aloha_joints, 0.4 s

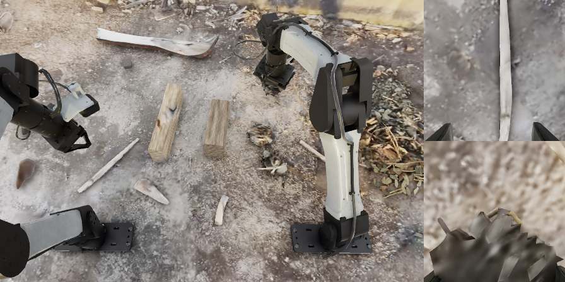R joints 17 136 121 -67 11 50, 484 -199 52, 18 -14 -97, -57 -82 1, 66. L joints 14 70 64 -77 11 53, 213 329 163, 17 -15 -97, -64 -77 1, 47. Camera -80 -6 711, 46 1 -89, 1 -100 -1
[0.238, 1.221, 1.126, -1.339, 0.190, 0.919, 0.48, 0.289, 2.382, 2.108, -1.164, 0.185, 0.879, 0.67]

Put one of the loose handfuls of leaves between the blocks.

[0.238, 1.221, 1.126, -1.339, 0.190, 0.919, 0.47, 0.454, 2.323, 2.324, -1.418, 0.023, 0.158, 0.62]
